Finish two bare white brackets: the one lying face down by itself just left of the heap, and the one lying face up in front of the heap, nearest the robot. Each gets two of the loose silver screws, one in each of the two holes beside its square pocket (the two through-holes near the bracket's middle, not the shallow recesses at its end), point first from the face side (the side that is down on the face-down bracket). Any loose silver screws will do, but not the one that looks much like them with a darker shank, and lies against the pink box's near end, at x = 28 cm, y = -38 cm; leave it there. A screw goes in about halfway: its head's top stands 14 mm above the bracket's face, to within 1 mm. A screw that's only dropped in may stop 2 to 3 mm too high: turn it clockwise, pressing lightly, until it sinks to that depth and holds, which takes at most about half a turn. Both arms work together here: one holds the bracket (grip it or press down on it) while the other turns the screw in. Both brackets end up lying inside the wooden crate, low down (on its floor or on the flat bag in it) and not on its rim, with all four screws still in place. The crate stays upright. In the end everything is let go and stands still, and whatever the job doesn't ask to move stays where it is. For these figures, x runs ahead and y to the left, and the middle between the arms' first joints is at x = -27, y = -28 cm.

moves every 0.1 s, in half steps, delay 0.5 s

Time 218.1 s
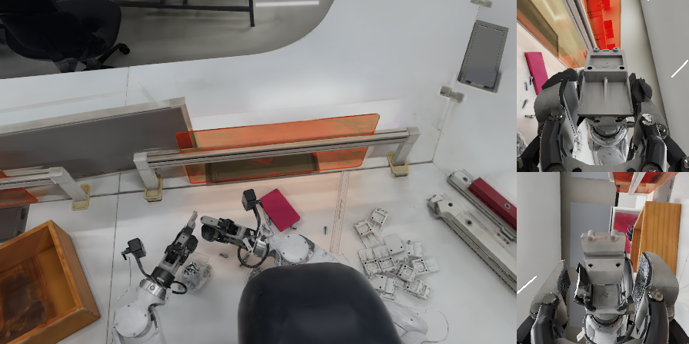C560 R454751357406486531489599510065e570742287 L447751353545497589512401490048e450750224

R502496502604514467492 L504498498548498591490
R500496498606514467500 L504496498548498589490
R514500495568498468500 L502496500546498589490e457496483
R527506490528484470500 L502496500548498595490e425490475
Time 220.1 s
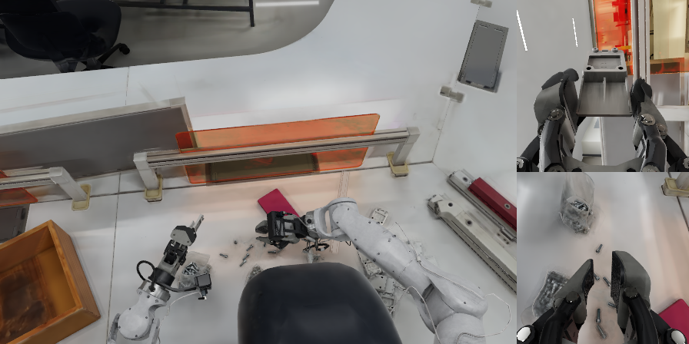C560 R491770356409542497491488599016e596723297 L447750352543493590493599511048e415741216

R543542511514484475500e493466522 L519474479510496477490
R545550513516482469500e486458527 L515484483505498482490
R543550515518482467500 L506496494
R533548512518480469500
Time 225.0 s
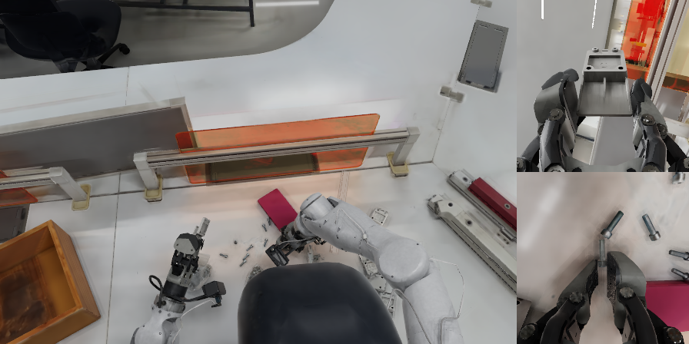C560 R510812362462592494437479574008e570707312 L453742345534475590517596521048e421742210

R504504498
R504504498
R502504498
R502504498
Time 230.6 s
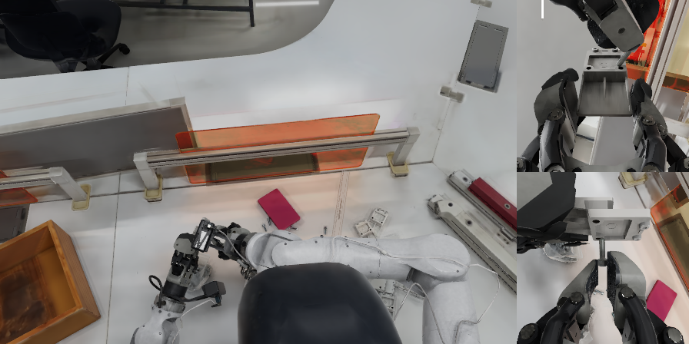C560 R462747347433561542533474591008e582702312 L452742346534475591517596521048e421742210

R496506494
R496506494
R496504494
R496502496
R498502498
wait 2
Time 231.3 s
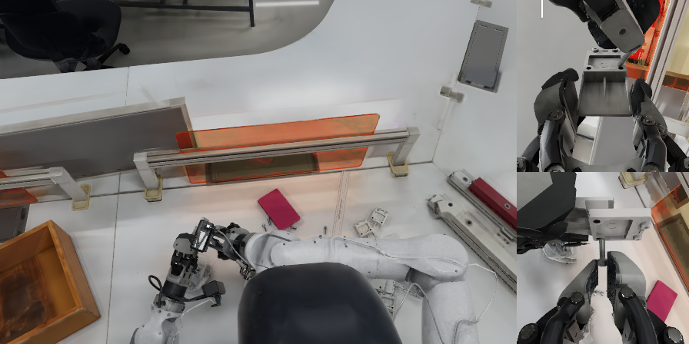C560 R462747347433561542533474591008e582702312 L452742346534475591517596520048e421742210

R498498498495502488493
R500494498490506473493
R498488500490508469493
R498488502490508469493
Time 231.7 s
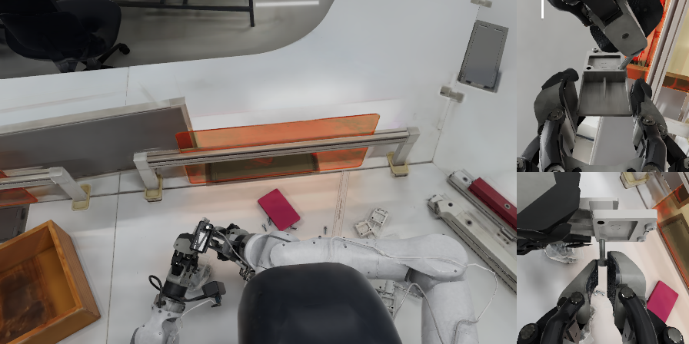C560 R462748347433561542533474591008e581701313 L452742345534475591517596521048e421742210

R496488504490508469493
R494488504490508469493
R496492504500500496493
R496496504509490523493
R502502500510486533493 L502504498
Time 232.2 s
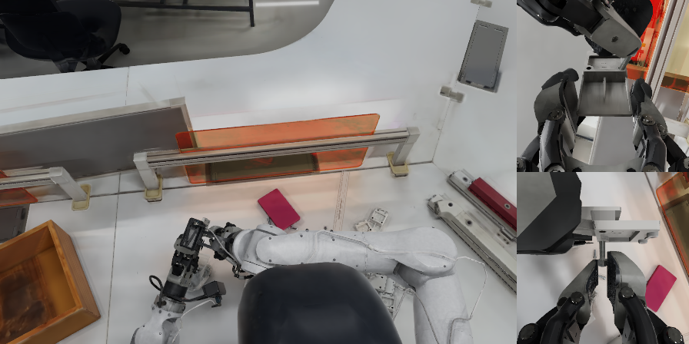C560 R462747346446575539532475591008e573696315 L453742345534475591517596520048e421742210

R502500500510486533493 L502506498
R502500500510488533493e563554482 L502506498
R502500500510488533493e558554478 L502506498
R500498500508490535493 L502504498
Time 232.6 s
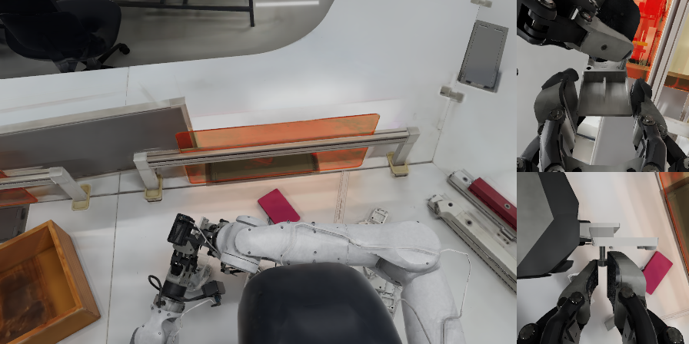C560 R461746347455581538531474592008e566692315 L452741346534474591517596521048e421742210

R500498500508492535493 L502504498
R502496500510492535493
R502496500510490535493
R502498500510490535493 L502504500
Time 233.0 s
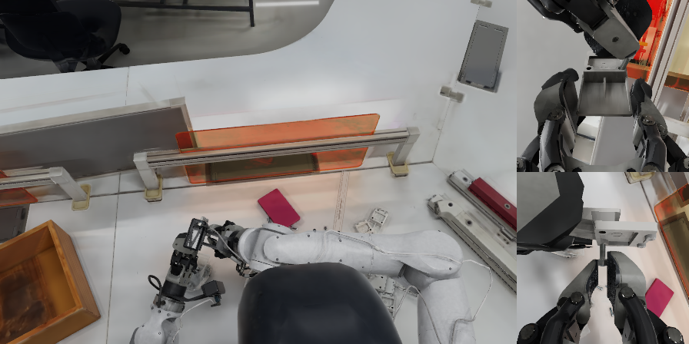C560 R460746347434565538528474593008e579701313 L452741346534474591517596521048e421742210

R500498500510492535493 L502504500
R500500500510492535493 L502504500
R500500500510492535493 L502504500
R502500500510492535493 L502504500
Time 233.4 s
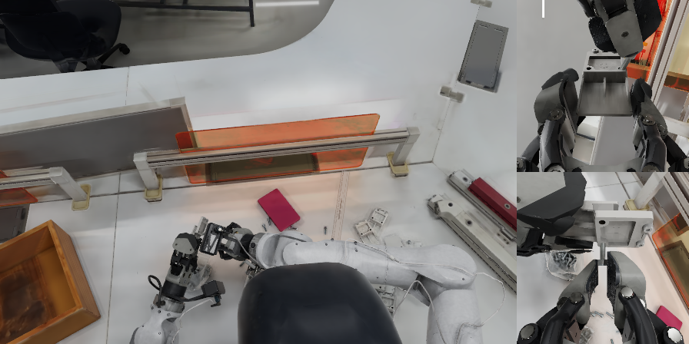C560 R460746347418544536527474593008e588709308 L452741346534474591517596521048e421742210

R502500500510492533493e490544475 L502504500
R500500502508492533493e481544479
R498498504508492535493
R496498502501500508493
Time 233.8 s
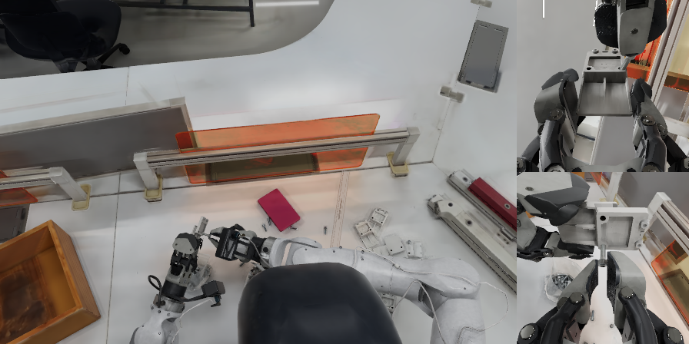C560 R460746347407519533527474593008e592717303 L452741346534474591517596521048e421742210

R496496502493506480493
R498486500492508471493 L502494498
R498484500492508469493 L502492498
R500486500495504484493 L502492498
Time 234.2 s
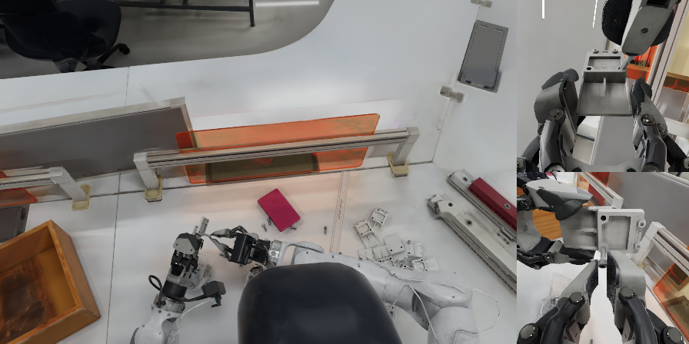C560 R460746347404493527527474593007e591724300 L452741345534474590517596521048e421742210

R500488500 L502490498
R502496502
R502496502
R500496502
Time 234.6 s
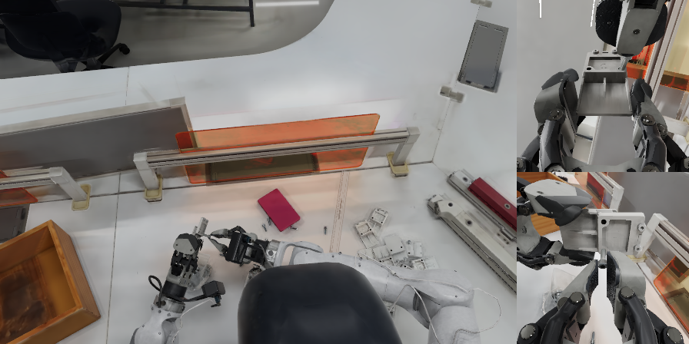C560 R459746347405506530528475593007e591723300 L452743346534476591517597520048e421742210

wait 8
R500498500545496485493
R500498500590490470493
R496498500559494480493
R490496499514498493493
R492496499463504512493
R496496500424508527493e500544474 L502500500502504502490
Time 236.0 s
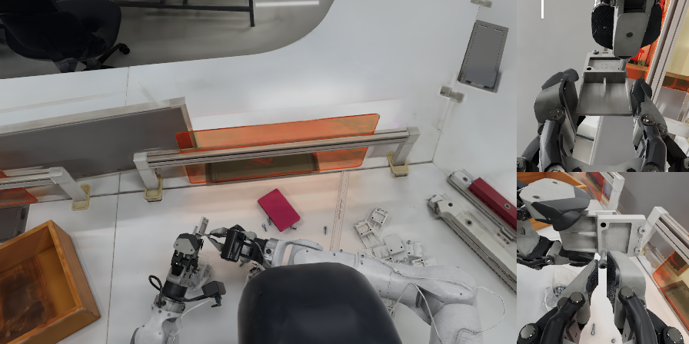C560 R459745347406511531526468591007e592720302 L452742345534475591517596520048e421742210

R498496500412512532493e498556464 L504500498502506502490
R500496502410512532493 L506500498500506502490
R498496502410512532493 L504500498500506500490
R500496504412512532493 L504498500502506500490
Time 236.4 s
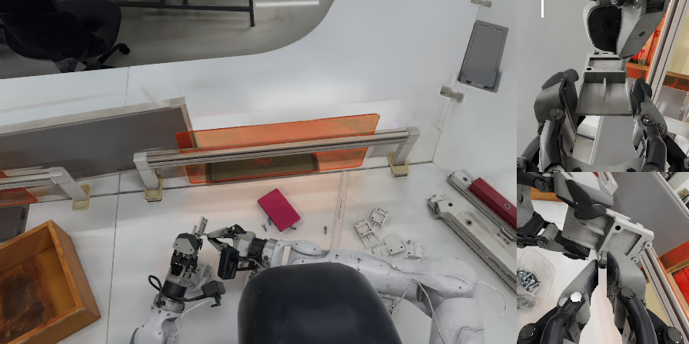C560 R459745347406512532520443580007e591717304 L452742346534475591517596521048e421742210

R500496504412510532493 L504500500502506502490
R500498504412510532493e483550459 L504500498502506502490
R500498504410512530493e479552455 L504500498502508502490
R502498504410512532493 L506500498500508500490
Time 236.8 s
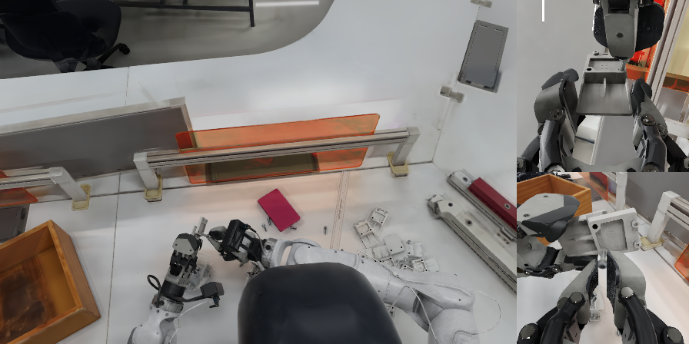C560 R458745346406512531532507594007e591726298 L452742345536475590516596521048e420742211

R502498504410512532493 L506498498502506500490
R500502504410512530493 L504500500502506502490
R500500502492502503493
R500498502576492477493e509488513
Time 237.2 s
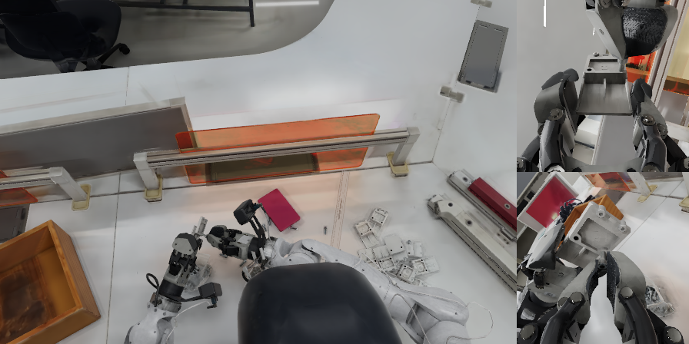C560 R458745346405511531529569566007e589734291 L452742345539474588516596521048e419742212

R500498500543494485493e504494506
R500500500480502505493 L504498498500504500490
R500500502461506513493 L504498498502506500490
R500500502459506513493 L504498498502508500490
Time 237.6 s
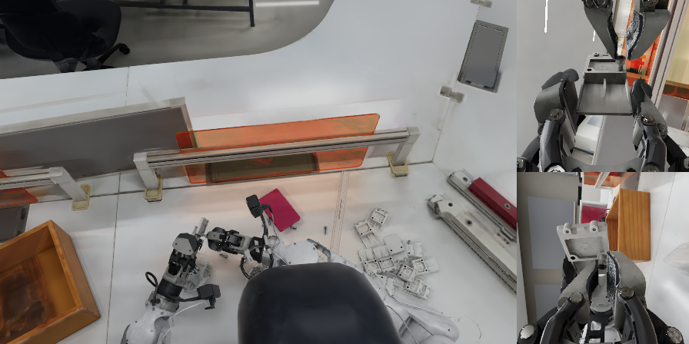C560 R458745346406510532516597517007e585741285 L452742345543474587516596521048e417741213

R500500502459504513493 L504500498502506502490
R500500502461504515493 L504498498502506502490
R500500502436508524493 L504500498
R500502502410512530493
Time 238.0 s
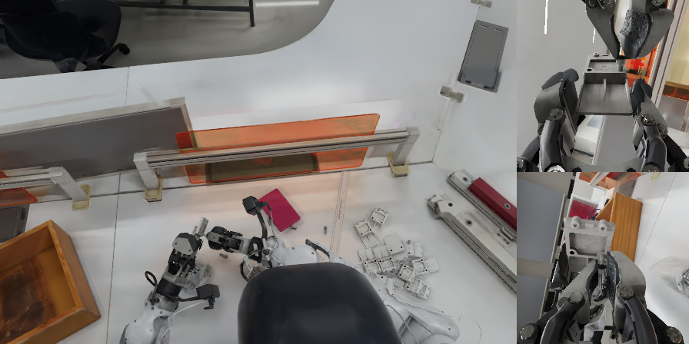C560 R458745346406510532520593530007e585741285 L452742345544474586516596521048e417741213

R500500502402512534493e436542434 L504498500
R500500500404512534493e421540425 L504498500
R500498500401514536493
R498498500401514536493
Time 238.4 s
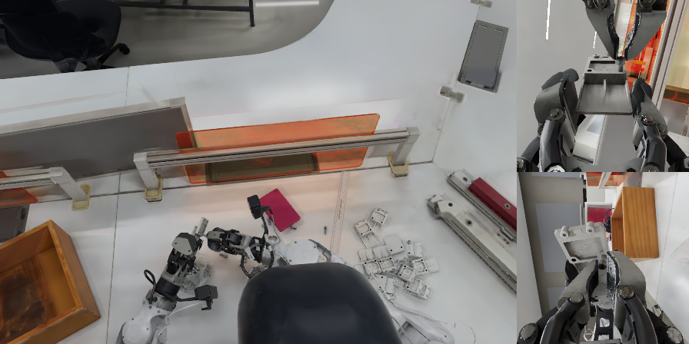C560 R458745346406510531510599497007e581744280 L452742345547474584516596521048e415741214

R498498498401514538493
R498496498401514538493
R498496498465504516493e477498484 L500498500500494498490
R500494500530496494493e566508534 L498498502498488498490
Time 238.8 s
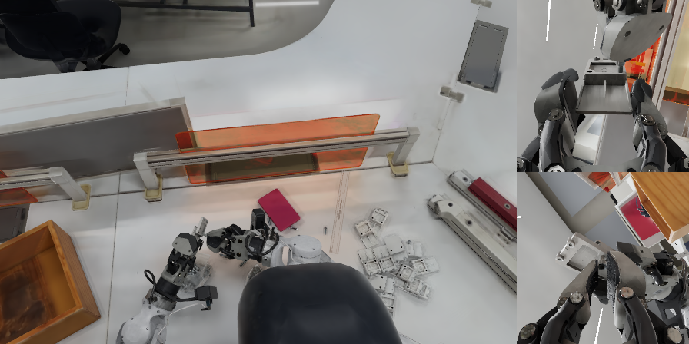C560 R458745347406512532487573433007e568751268 L453742345548474584516596521048e415741214

R502500494535502488493 L498504500494480496490
R501500492512512499493 L494504502494474494490
R501500490502508502493 L494502500496484494490
R499500492e510502497 L494502500498494496490
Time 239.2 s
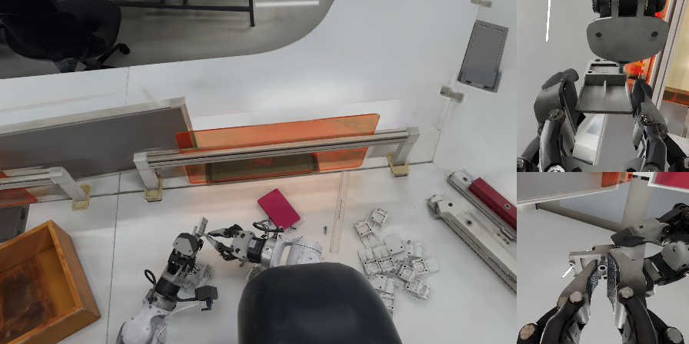C560 R458745347406511533469514406008e550752255 L453742345547473584516596521048e416741214

R496498496e510500505 L492500501
R496498496 L492500503
R496498496 L492500503
R496498496 L494502502
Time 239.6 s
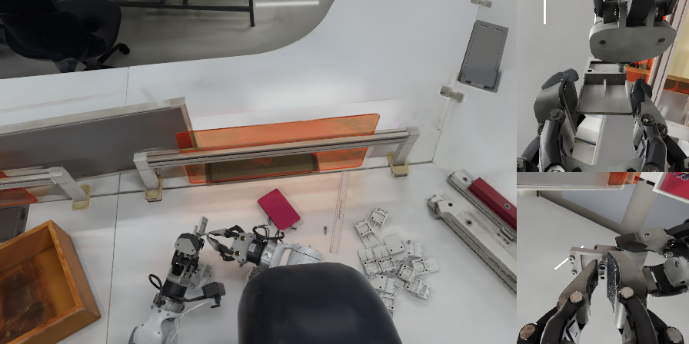C560 R459745347408510539465529411008e557754256 L453742345536474590516596521049e420742211

R496498496 L494502502
R496498496 L494502502
R498500496 L496502502
R498500496 L496502502
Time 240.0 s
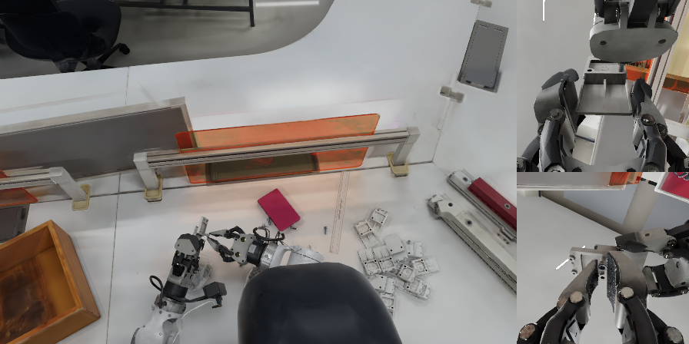C560 R459745347409509539465529411008e557754255 L453742345535474590517596521048e421742210

R498498496 L496500502
R498498496 L496500502
R498498496 L496502502
L496500502
L496500502
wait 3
R500500494504512504493
R503500490506526506493
R503500490502518506514
R501500492500504502512
R500500498500500500509
R504500504
R504502504
R504502504
R527500492
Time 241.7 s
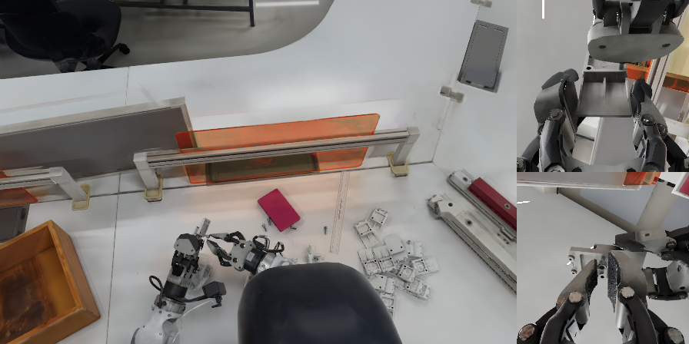C560 R459745345413506549455530416013e557755250 L452742345534474591517596521048e421742210

R547498479
R537502486542498477500
R516506497581496453500
R502502498598492444500
R498498498600492444500
R500500500598492442500e558482560
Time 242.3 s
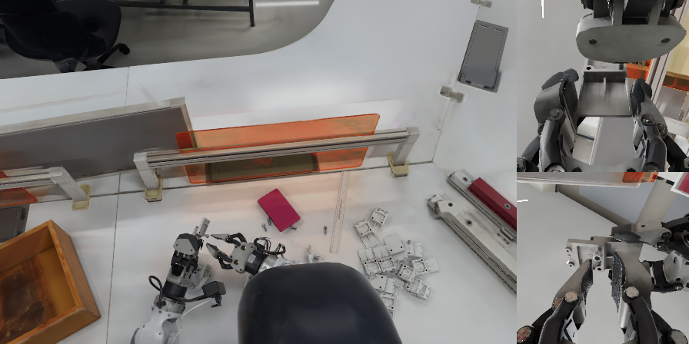C560 R461744343413505549455530416018e560755249 L452742345534475591517596521048e421742210

R500500498598492442500e548480555
R500496500598492446500
R500500500598492444500
R500500500598492444500
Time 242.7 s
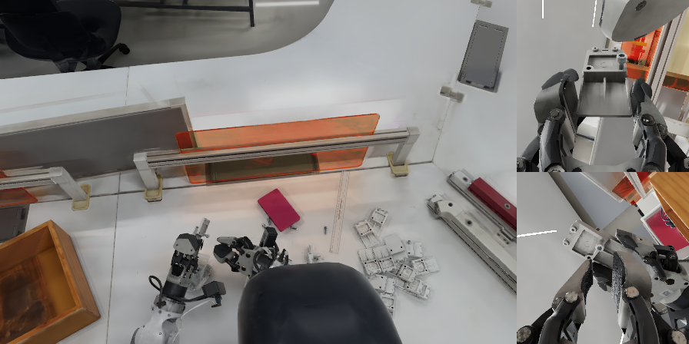C560 R464745342413505550474581447018e574754255 L452742345534474591517596521048e421742210

R500498500598492444500
R502498500598492444500
R502498500598492444500e521468541
R520504497559486456500e532468530
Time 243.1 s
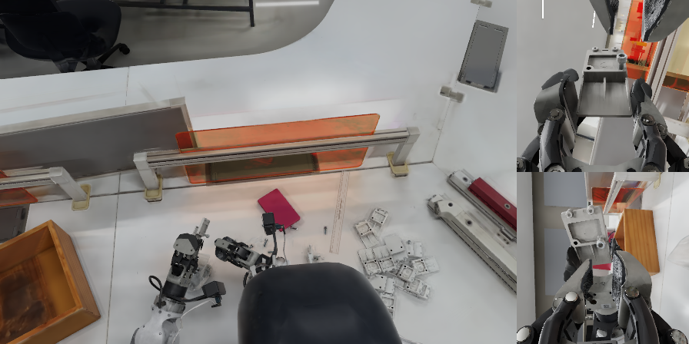C560 R464745342413505549515598516018e584750267 L452742345534474591517596521048e421742210

R537510492514480465500
R556518504504480464500
R559524512504482466500
R563536518504484468500
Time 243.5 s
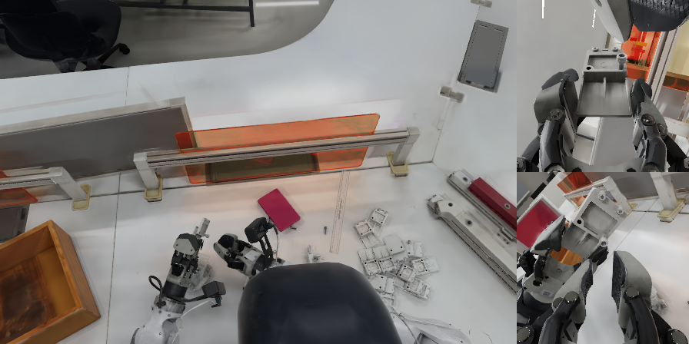C560 R464745342413506548544550574018e592742278 L452742345534474591517596521048e421742210

R561542520504484470500
R549536521501488478500
R546538525501490480500
R551546523502488476500
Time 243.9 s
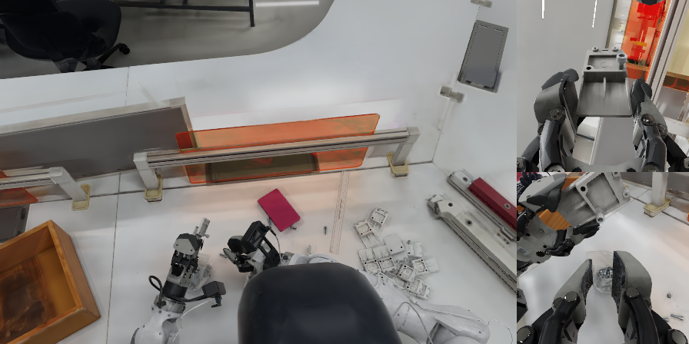C560 R472749340410523537543525587018e600735284 L452742345534474591517596521048e421742210

R552548528502490476500
R550546529502490476500e502492506
R550552527502488476500e497494508
R546550529501488478500
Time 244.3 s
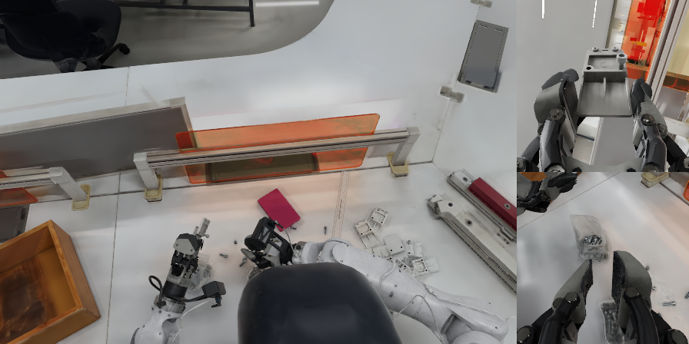C560 R482757343412539527536517592018e606728286 L452742345534474591517596521048e421742210

R544554529502488476500
R542556531502488476500
R540554529501488478500
R536556526502488476500
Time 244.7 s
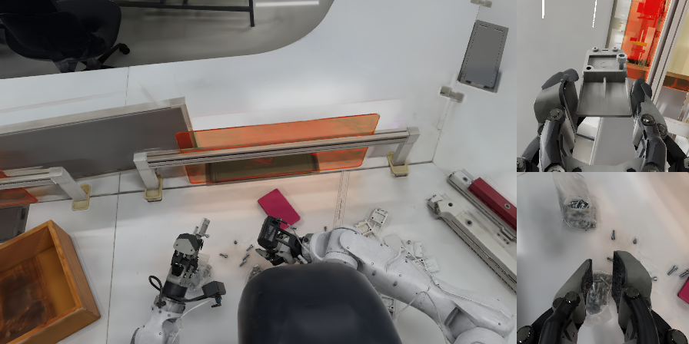C560 R491767346418553519529511595018e607725288 L452742345534474591517596521048e421742210

R534560526502486474500
R526552524501488478500
R521550521501488478500
R515548517501488478500
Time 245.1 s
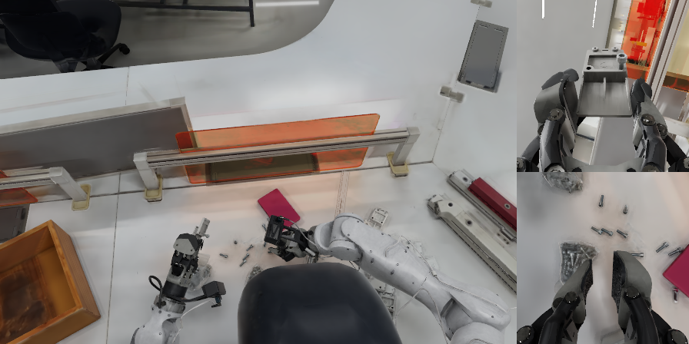C560 R500778351426566512521506598018e605723292 L452742345534474591517596521048e421742210

R509540515501490480500
R507528513501492486500
R503522510501494488500
R501522508501494488500
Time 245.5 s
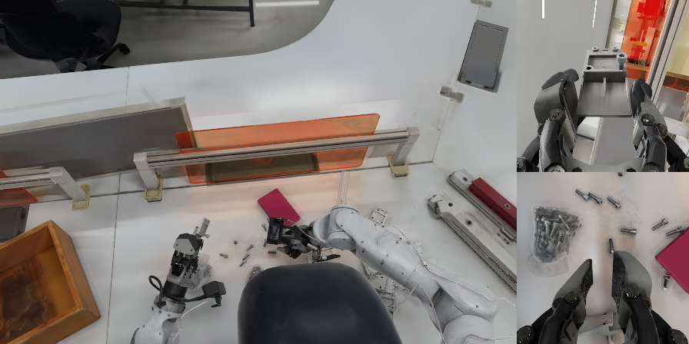C560 R506790355437578506512502599018e599723296 L452742345534474591517596521048e421742210

R498518504501494490500
R498514506501494490500
R500514506501496492500
R500512506501496492500
